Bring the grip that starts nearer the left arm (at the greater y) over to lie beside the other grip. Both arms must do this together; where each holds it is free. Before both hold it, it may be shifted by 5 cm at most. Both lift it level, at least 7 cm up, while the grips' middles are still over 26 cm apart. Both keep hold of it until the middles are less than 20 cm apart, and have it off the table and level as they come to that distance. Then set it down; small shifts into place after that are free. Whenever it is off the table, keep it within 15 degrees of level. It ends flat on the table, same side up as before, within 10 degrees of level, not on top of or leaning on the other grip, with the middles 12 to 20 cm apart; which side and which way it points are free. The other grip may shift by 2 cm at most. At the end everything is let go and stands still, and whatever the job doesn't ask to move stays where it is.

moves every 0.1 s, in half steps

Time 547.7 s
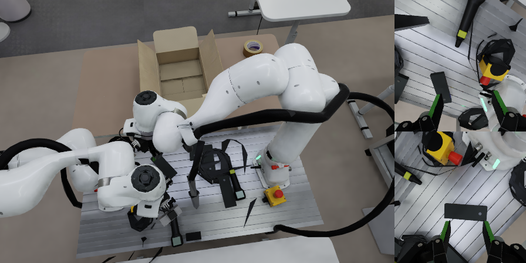C564 R444725325485596478424504565056e564616343 L457720282489599504424494435078e346633277

R492532451494476503500 L512534453500516498500
R494534447493474505500 L512536447498518498500
R493530455494480503500 L510530455498514498500
R499532458494478503500 L509530457498516498500
R502532452494472503500 L510534451498518498500
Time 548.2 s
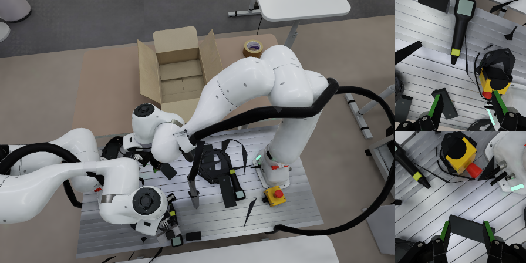C564 R444733312489595469411504546056e557620346 L459728270492600505414495449078e350629279

R501528456494480503500 L509532457500514498500
R503530458492480503500 L509528461500514498500
R510530455492474503500 L509530457498518498500
R509526459492480501500 L507528461498514498500
R509526463492480503500 L508528467498512498500
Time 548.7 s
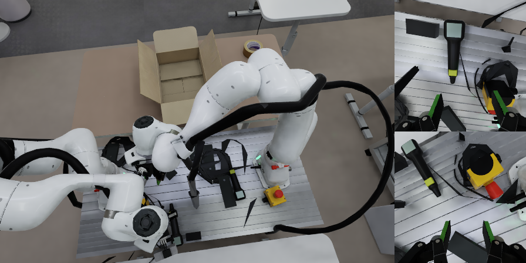C564 R446741301494592461404505526056e550624350 L461736259494600506408497461078e356625280

R515528456492472503500 L509530461498516498500
R513526459492480501500 L506528465498512498500
R515526463492480501500 L510526471496512498500
R523526458492474503500 L508528467496518498500
R521524462492480499500 L504526466496512498500e523494493
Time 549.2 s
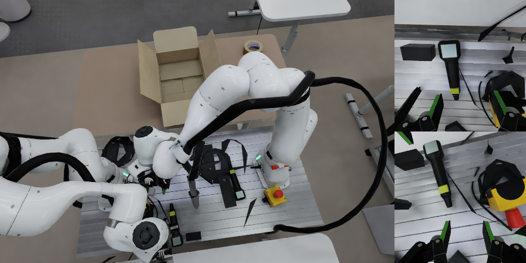C564 R452749289503589454400505503056e545628353 L462743250497600504403498475078e363622280

R518524470492482501500 L507522475498510498500e519498492
R522520468492478501500 L507520477498514496500
R527522463492480499500 L504522470497512496500
R512512483496490500500 L502512486498506500500
R509506489496492500500 L503510492498506500500
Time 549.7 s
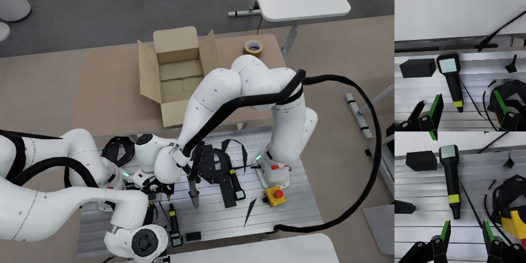C564 R457753282510586450401505488056e540632356 L463747245499600503401500483078e367621279

R514508486496490500500 L503510488498506500500
R516512482496490500500 L502512486498506498500
R512510487496492500500 L503510492
R507506489496494500500 L503506492500504500500
R507506491498494500500 L501506492498504500500
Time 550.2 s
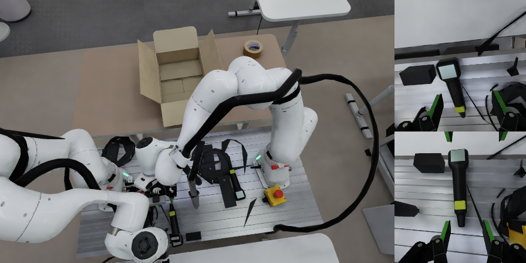C564 R460756279515584448402505480056e538634357 L463749243500600502401500488078e370621278

R507504491498494500500 L503506492
R509504491498494500500 L501508494498504498500
R507504491498494500500 L501506494
R502504496 L500504496
hold
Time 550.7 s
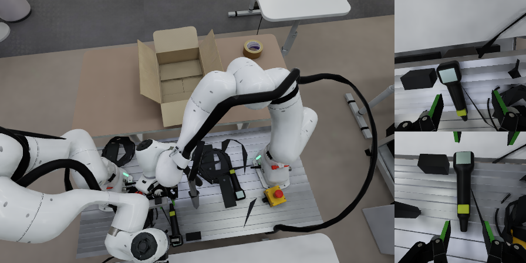C564 R462757277517584448403505476056e537635357 L463750241501600501401501490078e371620279

hold
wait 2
R505520493
R512538483 L502500498
R513550475
R511542479
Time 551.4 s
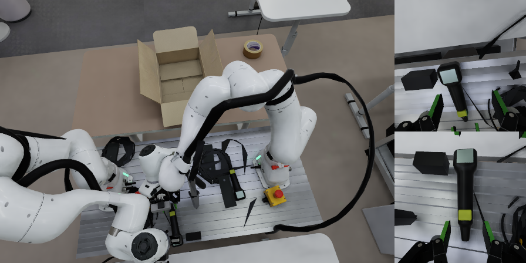C564 R464764273517583448403505476056e534639357 L464750241501600501401501490078e372620278

R506530485
R503522490
R503520490
R503516490
R501514492
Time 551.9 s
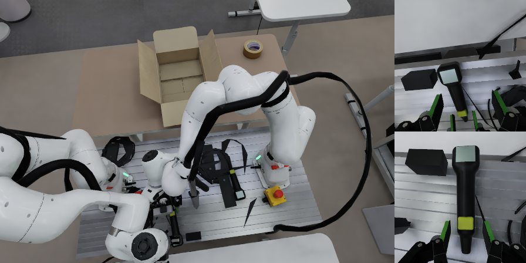C564 R466770270517583448403505476056e531642356 L464750241501600501401501490078e372620278

R501512494
R500510496
R501508494
R501510492
R501510494
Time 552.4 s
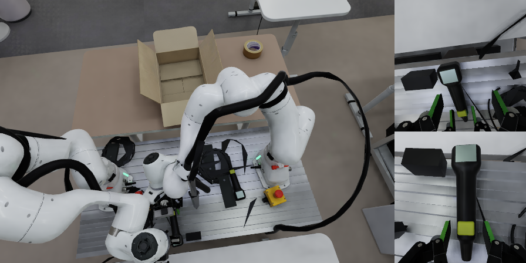C564 R466772269517583448403505476056e529643355 L464750241501600501401501490078e372620278

R498506498
hold
hold
hold
hold
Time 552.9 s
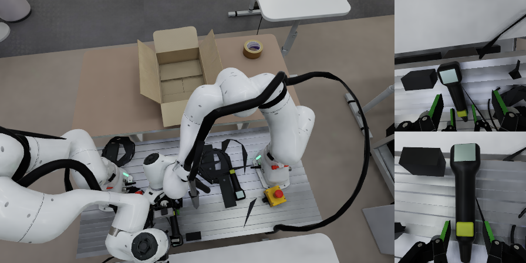C564 R466773268517584448403505476056e529644355 L464750241501600501401501490078e372620278

R500498500500500500460
R500498500500500500460
R500498500500500500460
R500500500500500500460
R500500500500500500468
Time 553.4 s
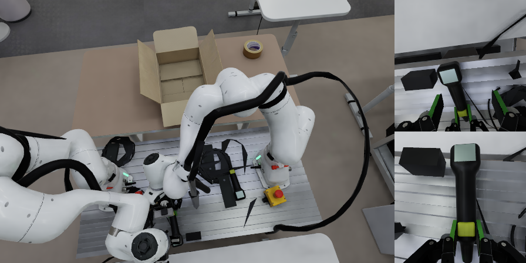C564 R466773268517584448403505476032e529644355 L464750241501600501401501490078e372620278

R500500500500500500468
R500500500500500500468
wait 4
R495500509500506500490 L503518504
R487498521502510500490 L505534507
R484498528504514500490 L509554511
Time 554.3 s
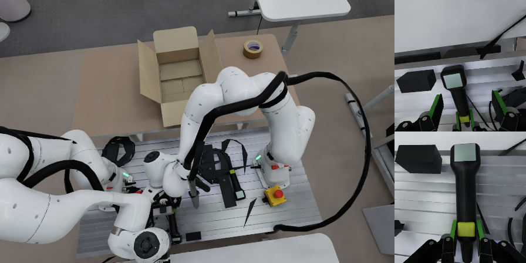C564 R464773271515584448402505481032e530643356 L464755242501600501401501490078e376620277

R487500527504514500490 L509558511
R492500513502508502490 L505538507
R495502507502506502490 L504530502
R495502507 L500532498
R495502507504504500490 L504538502
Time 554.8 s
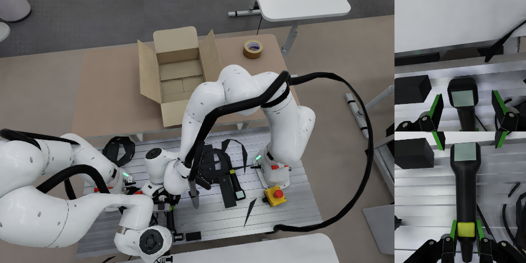C564 R462773275510585449401505488032e531642356 L465765244501600501401501490078e385621274

R495500505 L506526503
R498500504 L502520500
R498502502502502500490 L502520500
L502518502
R498502502 L504516502
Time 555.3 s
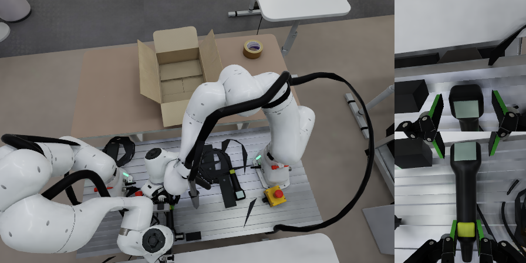C564 R462773275510586450401505489032e531641355 L465770244501600501401501490078e388623270

L502510500
R498502502504500500490 L502512500
L502514500
L502512502
L504506502
